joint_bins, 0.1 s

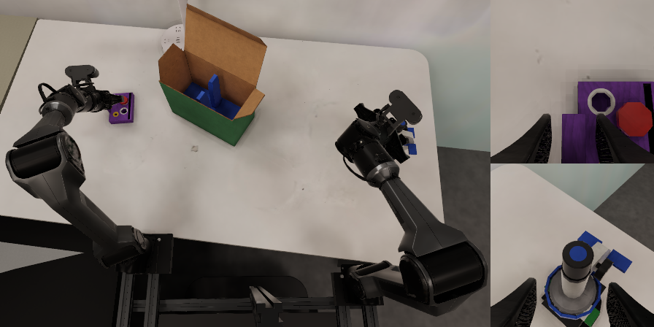R joints 17 85 -61 -54 65 96, 350 -314 208, 48 -59 -64, -78 -63 0, 51. L joints 27 113 -69 -13 22 26, 433 499 55, 54 12 -84, 21 -98 -1, 31. Camera -23 2 878, 34 4 -94, 12 -99 0

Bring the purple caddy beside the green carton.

128 128 128 128 128 128 133 128 128 128 127 128 129 67
